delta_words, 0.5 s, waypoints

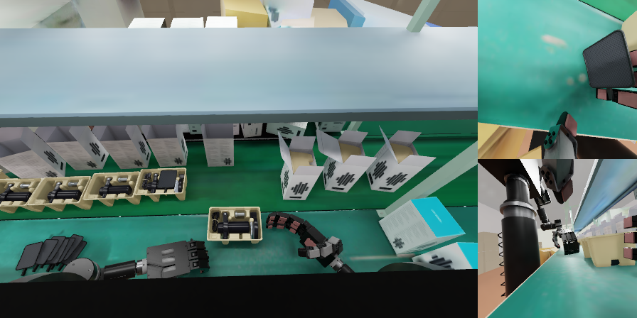R 202 795 208, -59 -75 31, -71 66 26, 117, tips -38 85 166, 67 210 227, 65 235 200, 61 256 169. L -205 895 123, 55 55 -62, -39 -49 -78, 88, tips -28 -96 159, 5 -186 191, -1 -209 165, -3 -230 138. Base. Camera 938, 1 79 61, 100 -1 0

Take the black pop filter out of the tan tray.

R right 0 tipaway 0t500500500i500500500m501500500 L left 4 open 1t500500500i500500500m500500500r500500500 B500500500
